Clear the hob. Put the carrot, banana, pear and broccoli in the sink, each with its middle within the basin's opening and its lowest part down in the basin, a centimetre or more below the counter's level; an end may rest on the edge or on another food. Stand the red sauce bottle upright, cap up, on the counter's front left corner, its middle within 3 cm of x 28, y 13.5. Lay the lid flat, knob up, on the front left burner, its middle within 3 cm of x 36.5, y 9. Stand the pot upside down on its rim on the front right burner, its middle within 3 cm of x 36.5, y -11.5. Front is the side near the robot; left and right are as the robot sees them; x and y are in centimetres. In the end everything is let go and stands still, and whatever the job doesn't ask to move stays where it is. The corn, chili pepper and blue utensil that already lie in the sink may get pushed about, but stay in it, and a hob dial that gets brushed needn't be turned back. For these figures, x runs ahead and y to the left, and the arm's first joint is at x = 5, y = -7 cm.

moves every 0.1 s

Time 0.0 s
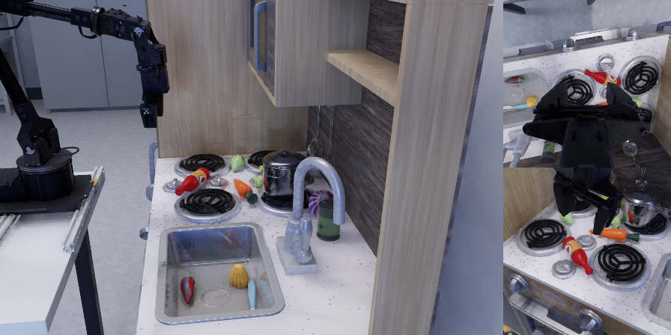C523 R453570471503599511501489599053

R508507510499497501500
R519515521498492502500
R521519527497490504500
R524519528497491501500
R524519529497491499500
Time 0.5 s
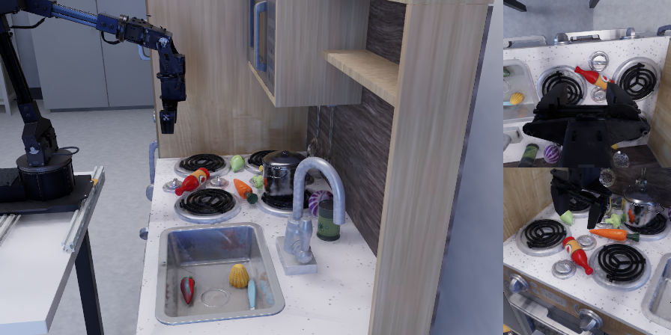C523 R460576480497600508493492599053

R523520529497492499500
R524520529498492498500
R524520530498493498500
R523519529498494498500
R523520530498494497500
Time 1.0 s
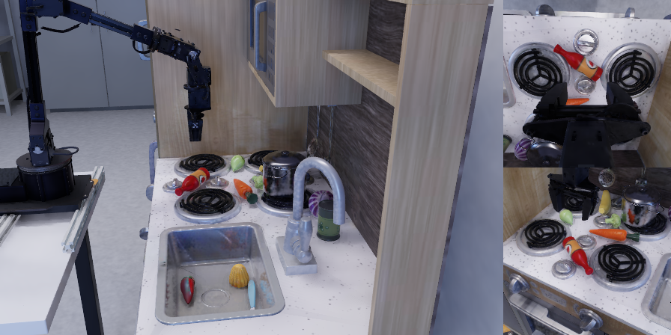C523 R471585492499600503484497599053

R523520530499495495500
R522521530499495495500
R522520530500496495500
R522520530500496495500
R521519528500496495500
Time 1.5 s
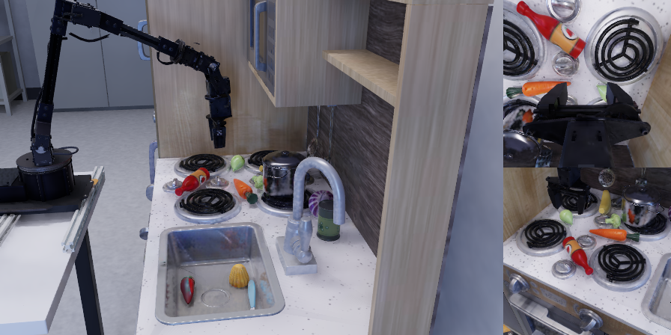C523 R482593504507600502479500598053

R514514520500497497500
R511512517501498497500
R512510517501498495500
R511510517501498496500
R509509515501498497500
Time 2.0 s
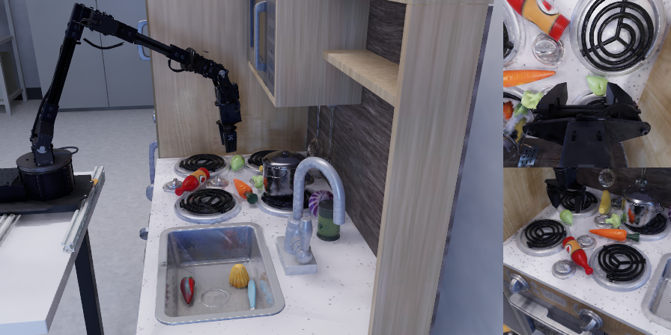C523 R487598510511599502478500598053

R508507513501498497500
R507506511501498497500
R507505510501498497500
R507505511501499497500
R507505511501499497500
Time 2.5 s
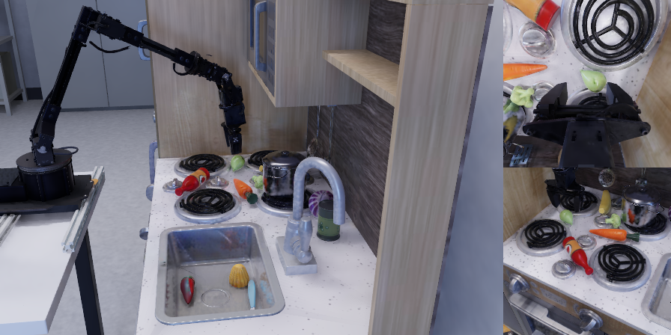C523 R489600513513599503478500598053

R506505511501498497500
R504503508
R503502506
R503501506
R502502505
R502502505
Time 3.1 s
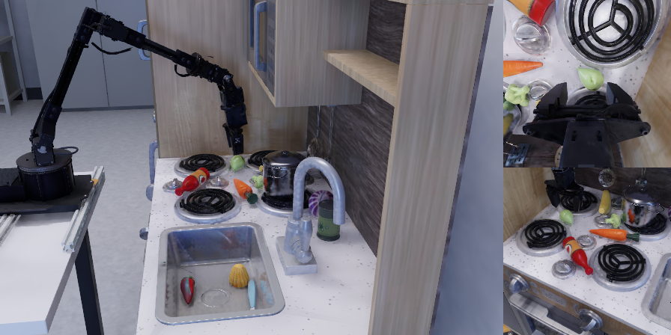C523 R490601514514599503477500597053

R502502505
R501501504
R501500503
hold
hold
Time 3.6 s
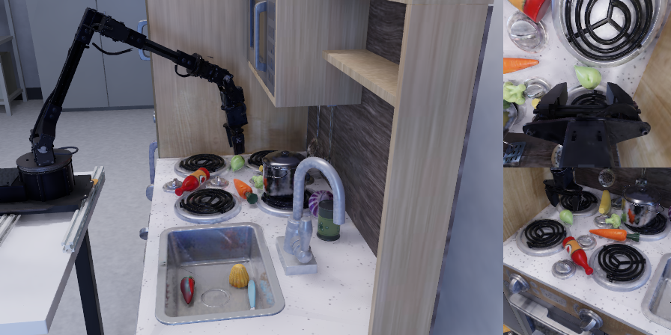C523 R491601515515599504476500597053

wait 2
R500509500
R499516500
R497519499
R497514499
R496512498
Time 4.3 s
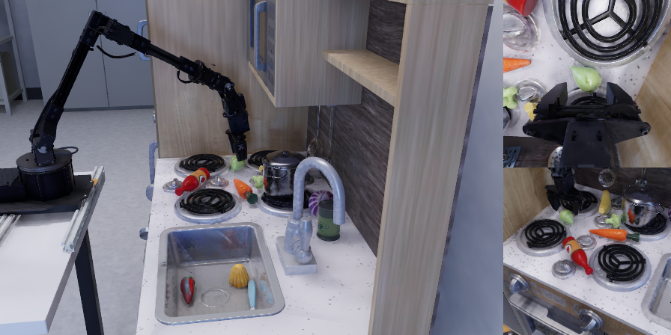C523 R492606516518598505476499597053

R496512498
R497511498
R496511498
R496511498
R496509498
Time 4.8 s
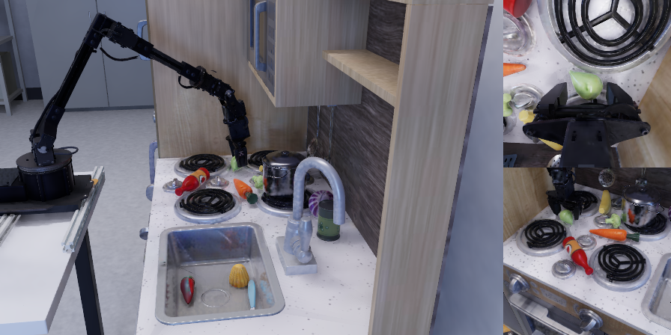C523 R492610516518598505476499597053

R496509497
R496508498
R497506498499500502460
R497504498499500502460
R496503498499500501462
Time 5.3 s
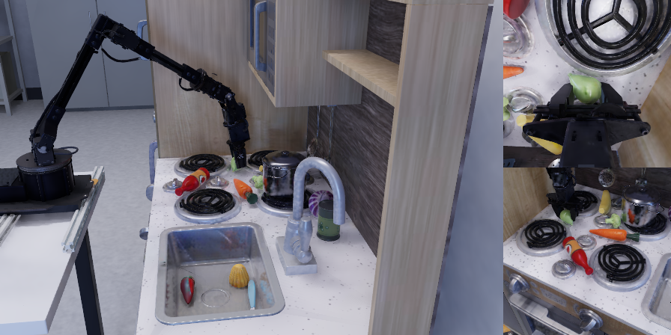C523 R492611516518598505476500597035

R497503498499500501466
R497503498499500502467
R497503498499500502467
R497502499
R497502499
R498502498
R498502499
R498502499
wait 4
R500478493500494497490
R500456487500488494490
R502463476499492496490
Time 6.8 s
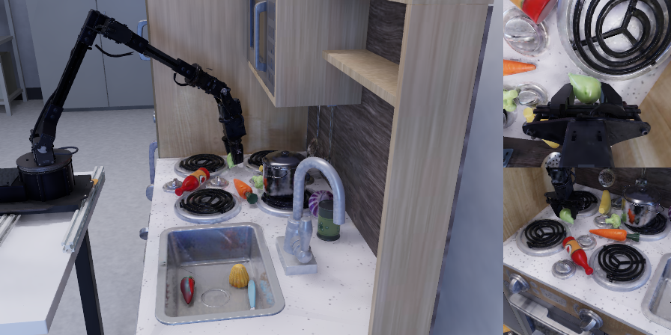C523 R490606513519598504465502594034

R506473468499498497490
R506483461499500500490
R505487473
R506487474500502498490
R505487468499500499490
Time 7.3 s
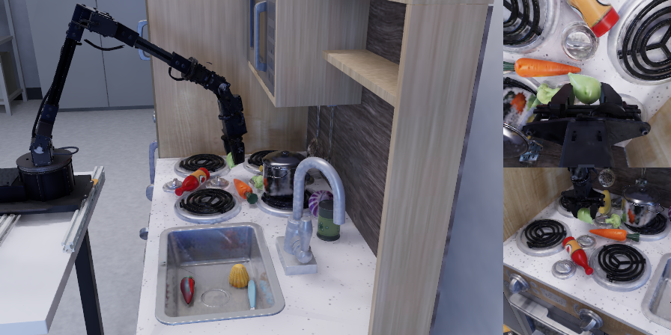C523 R491602498517599501462506592034

R505487463499501500490
R506488473
R505490474500503499490
R504491467499502500490
R504490462
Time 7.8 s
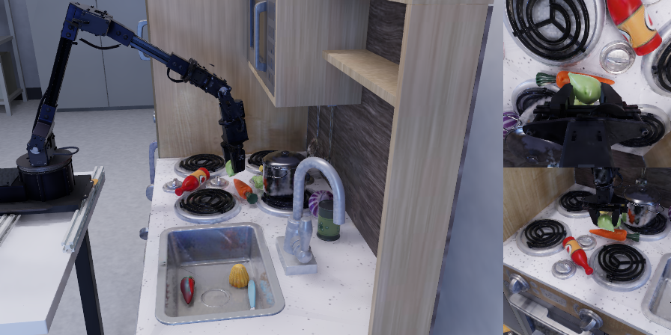C523 R491601483514599498462507592034

R505491472500503499490
R505492473
R505493468500500499490
R504495462499500501490
R504495472
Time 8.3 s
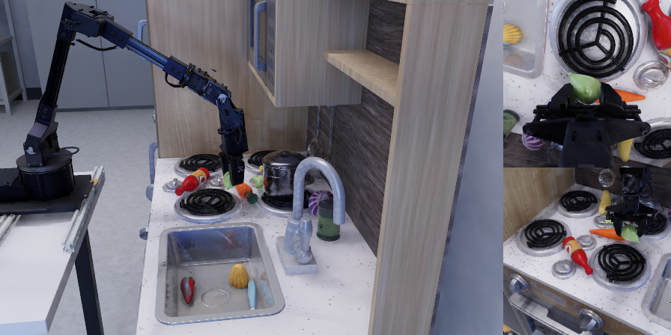C523 R490601468510599496462508592034

R506495472
R506495467500500499490
R505497461500501500490
R506495472
R506496472500502499490
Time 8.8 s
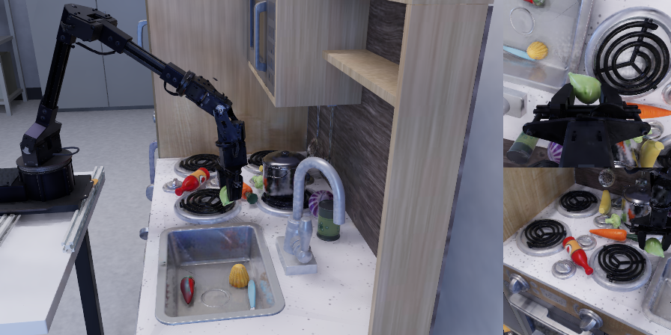C523 R490602455507600495461507592034

R507497466
R507497461500501499490
R505496471
R506496471
R506497465
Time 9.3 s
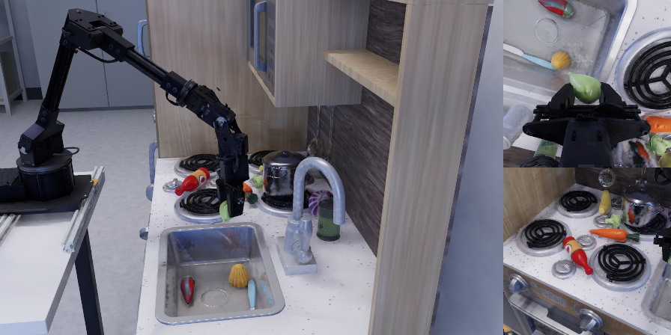C523 R491603441505600495458506591034

R506498460500500498490
R505496470
R505497471499501498490
R505499466499498498490
R506500461499497498490
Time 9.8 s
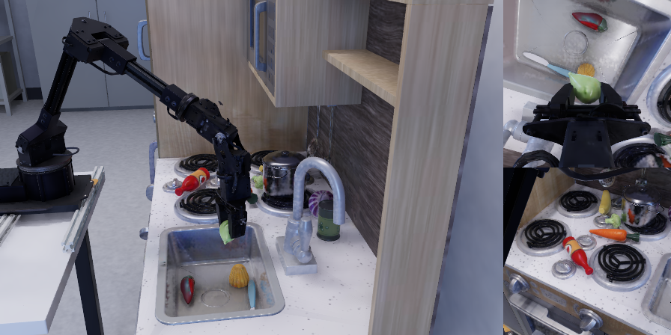C523 R491606426504600495454506589034

R503498470
R503507475501499499490
R505514473501495500490
R506519473501495501490
R503522479501497501490
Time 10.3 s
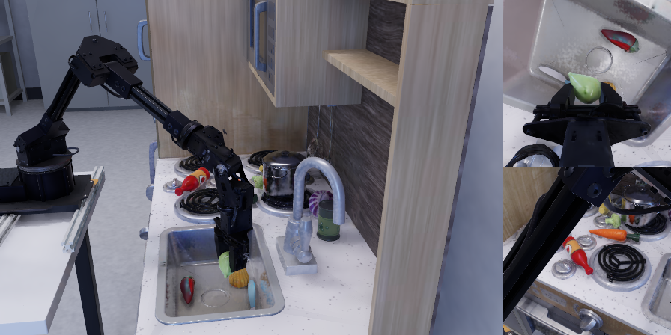C523 R491614415501600498448502585034

R503520488501498500490
R504515493501498499490
R506510494500498499490
R506506493
R506502493
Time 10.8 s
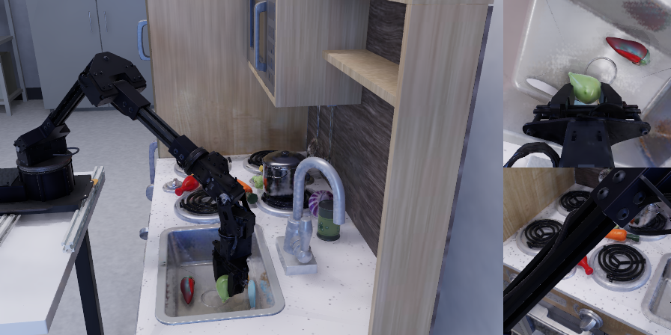C523 R490624414495600501445497583033

R506500493
R506499493499499497490
R506500493498499497490
R507500493498500496490
R507500494498501496490
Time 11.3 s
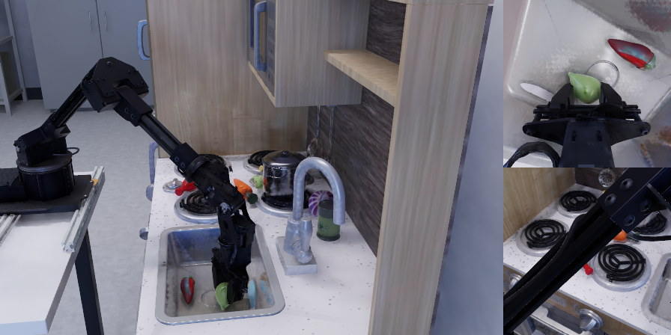C523 R490627414495600501444496583033

R507498493498501496490
R507495494498500496514
R507495494498501497511
R507495494499501497508
R506494494499500497500
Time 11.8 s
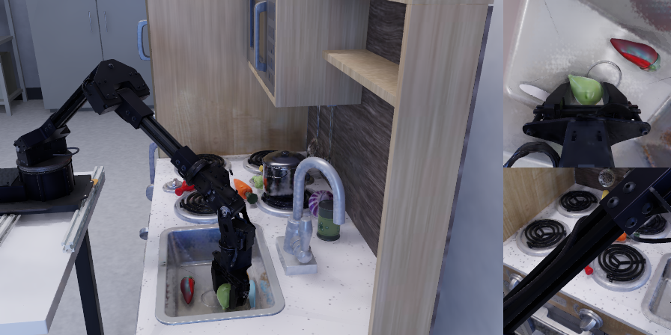C523 R490628414496600501444497583043

R506493494498500497500
R504494495
R504495496
R502497498
hold
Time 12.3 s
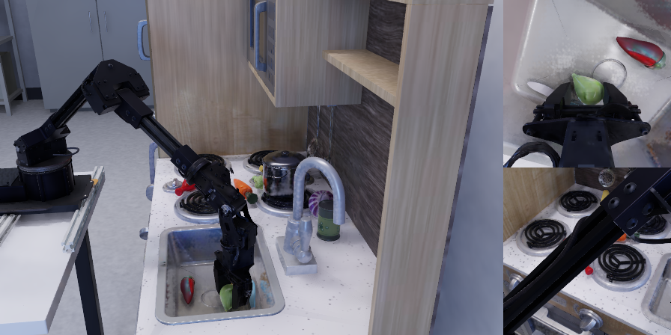C523 R491627413497600500444498583043

hold
hold
R500477501502501493500
R501454501502502487500
R498444508502501485500
R496447516503499485500
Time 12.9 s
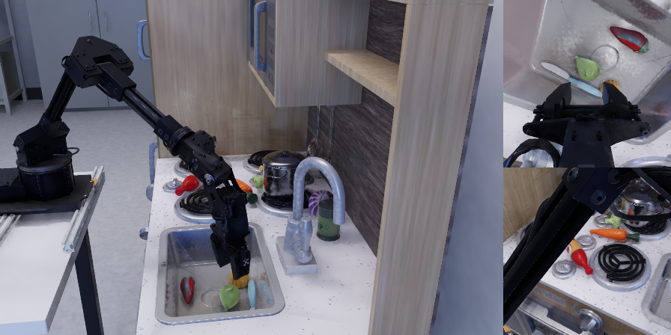C523 R492612415514599504445504583043

R491467527505497490500
R489483533506496494500
R489491534506496497500
R490493535505495498510
R490495538505494498510
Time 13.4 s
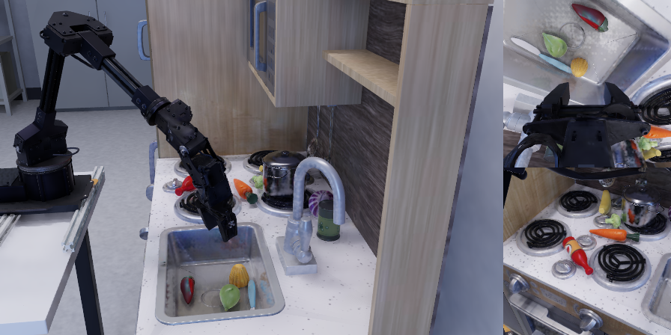C523 R486605429522596516440501580050

R489498538505494498505
R489498539504494498500
R489498539504494499500
R489498538504493499500
R489498538504492498500
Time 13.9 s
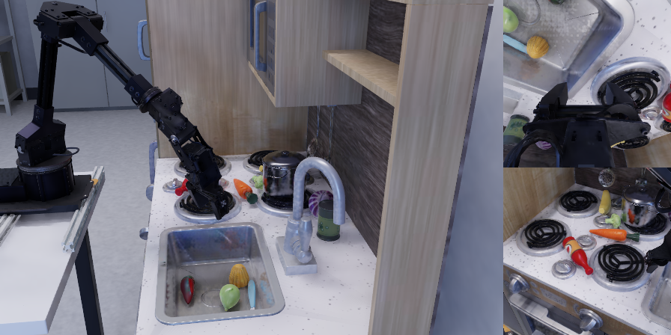C523 R481604447523594526432497574053

R488498539504493498500
R489498539503493498500
R488498538503492498500
R487498539503491498500
R488498538503491498500
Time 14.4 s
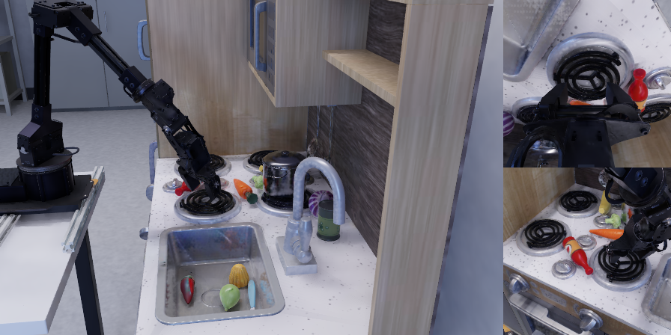C523 R476603465523591535424495564053

R488498538503491497500
R487499538502490497500
R487499535502491498500
R491499524501494499500
R492500520501494499500
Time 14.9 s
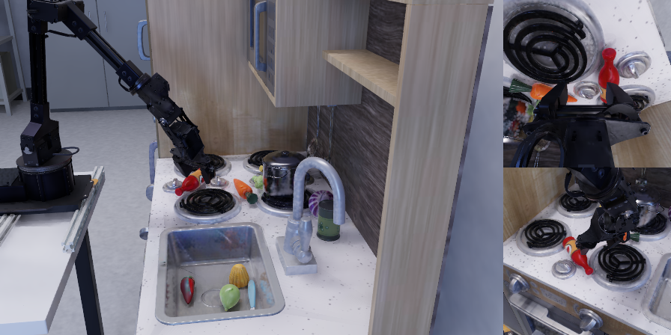C523 R472602479523588541416497554053

R492500519501495499500
R491500518501495499500
R493500516501496499500
R494500513501497500500
R494500511500497500500
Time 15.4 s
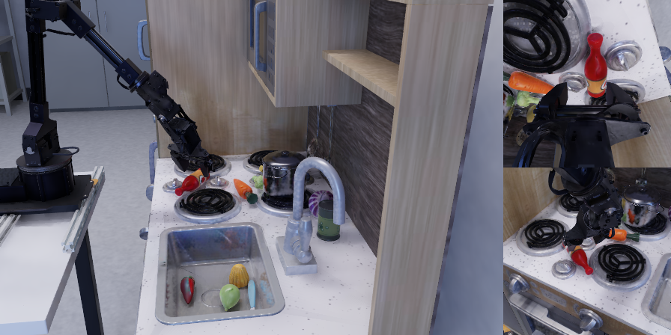C523 R470602486521587544412497548053

R494500510500497500500
R495501509501497499500
R495501509
R495501508500498500500
R496500506
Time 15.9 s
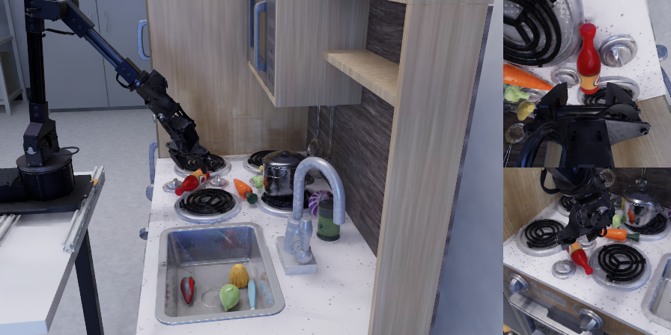C523 R469602489521587545410498545053

R496501503
R497500502
R497501502
R497501502
R497501502
R498500502
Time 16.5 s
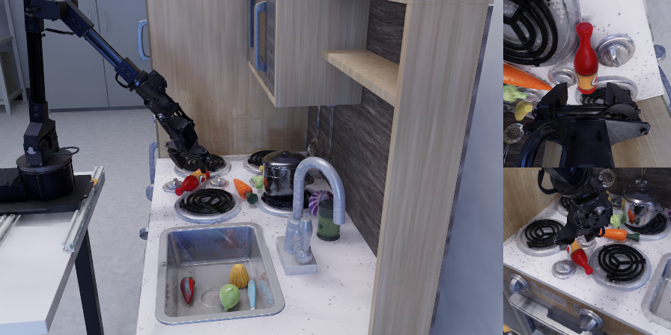C523 R469602490521587545410498544053

hold
hold
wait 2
R501509501
R502516503
R500518504
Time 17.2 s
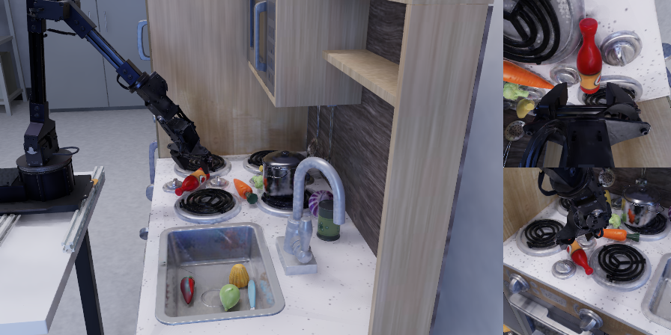C523 R470604491524586546411501545053

R498515502
R498512502
R499511502
R498512502
R498511502
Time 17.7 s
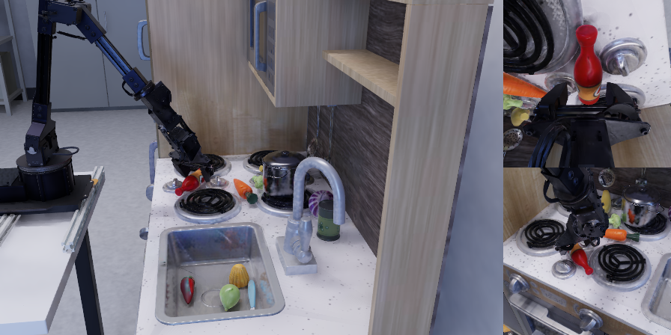C523 R470608492523586546411500545053

R499511502
R499509501
R499508501
R500507501
R499505501500500501460
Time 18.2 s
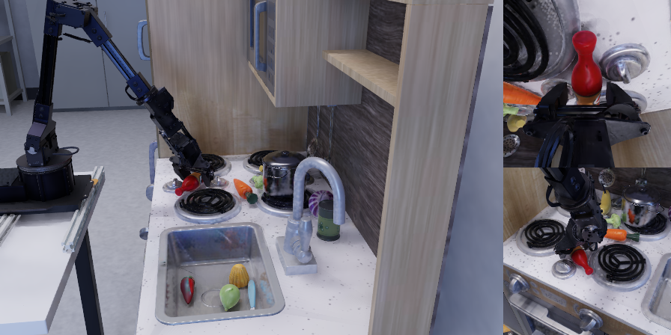C523 R470611493523586546411500545045

R499503500500499501460
R499502500500499501462
R500502500499500501468
R500502500500500501468
R500502500500499500468
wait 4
R495490500505506503490
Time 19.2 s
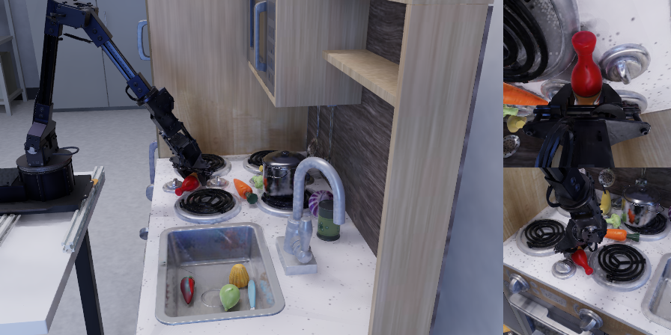C523 R470611493523586546411499546033

R491479500510513505490
R489475501512515506490
R488473504513514507490
R489479510513512509490
R489485515513509510490
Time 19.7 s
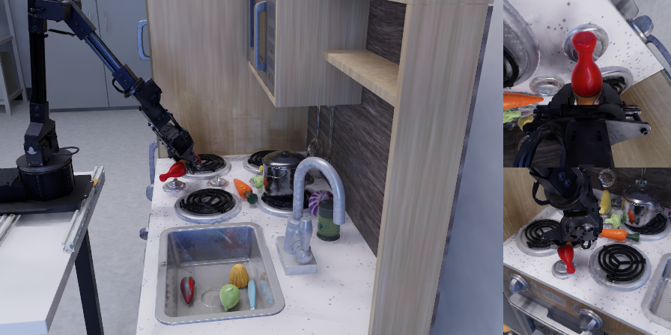C523 R464604495520580557426475562033

R487492521512506513490
R486495525512504515490
R485496528512502516490
R486497527511502516490
R487497527510501517490
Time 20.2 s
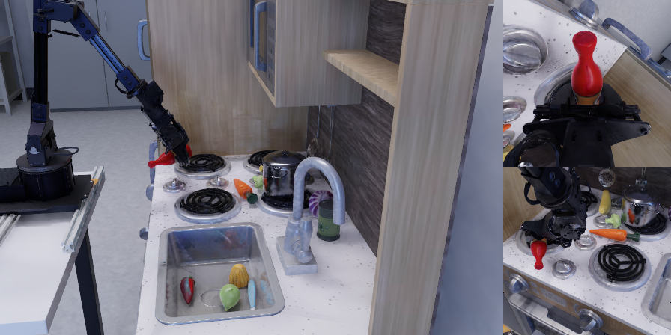C523 R457602507504570571443443559033

R487496527509500518490
R489496528508500517490
R488496528508500517490
R493496517503514528490
R499497507497527539490
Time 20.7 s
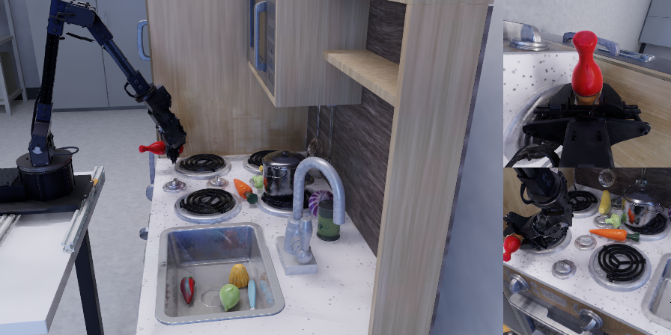C523 R451602518487561578486421560033

R502496502495531540490
R502496501495531540490
R503495501495531540490
R502495501494532540490
R502496501494531540490
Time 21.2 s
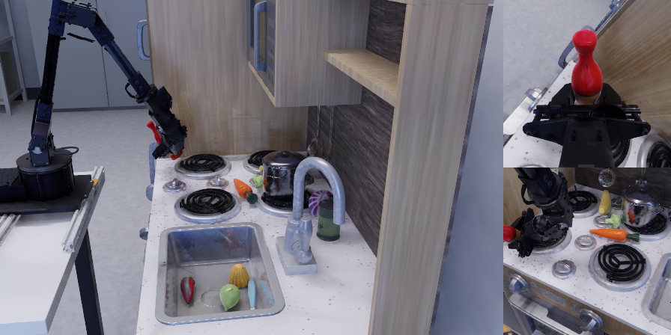C523 R451602518487561578576456547033

R502495501495531540490
R497495511499517530490
R492495520504503518490
R493496517504499510490
R495501514504499507490
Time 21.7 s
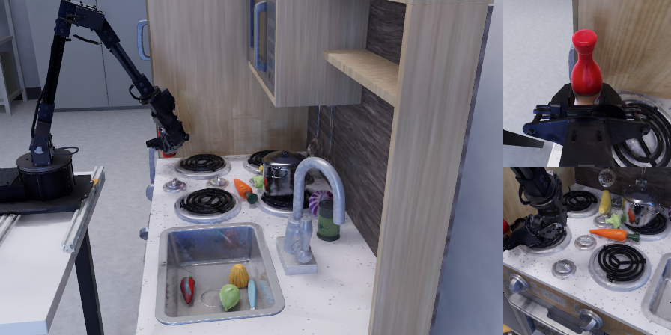C523 R449602523479555581595493530033

R496504513504500508490
R495505512503499508490
R498501507502499504490
R501501504
R502503502
